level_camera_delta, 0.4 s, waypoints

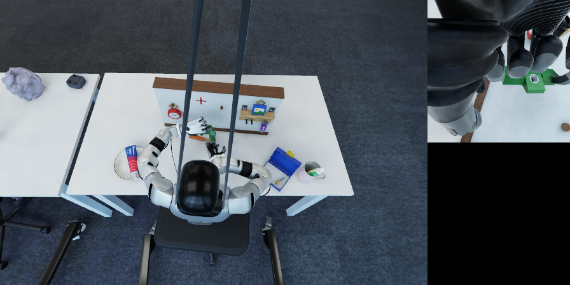R 53 918 485, 63 59 51, -77 42 48, 27, tips -40 74 129, -38 114 129, -32 75 77, -47 78 73, -57 81 60. L -6 869 557, 70 64 33, 71 -67 -21, 18, tips 14 81 130, 12 112 129, 14 81 76, 29 84 75, 42 84 66. Camera 1057, 2 88 48, 100 -2 0

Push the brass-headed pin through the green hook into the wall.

R553510496499506510504t500501500i500500500l500500500 L491489510501488482482t500500500
